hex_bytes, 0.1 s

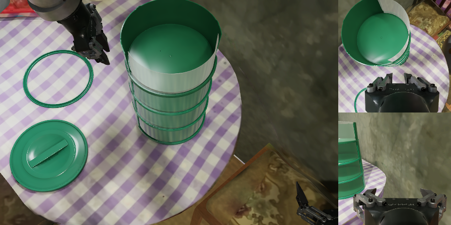R 336 757 237, -9 29 95, 100 3 9, 102. L -124 559 432, 22 96 16, 6 15 -99, 28. Camera 963, 0 88 47, 100 0 0

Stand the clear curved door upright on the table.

80080080080080080000093883680D779818818B79
